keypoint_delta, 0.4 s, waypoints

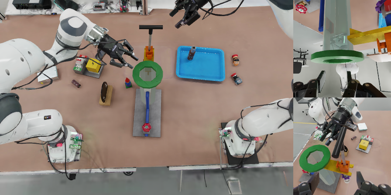R 111 613 605, -69 68 -24, -27 7 96, 70. L -73 727 465, 80 43 -41, 47 -3 88, 41. Camera 1120, -2 93 37, 100 2 0

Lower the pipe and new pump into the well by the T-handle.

R472457463489517533521509548 L490498494493512496498508504
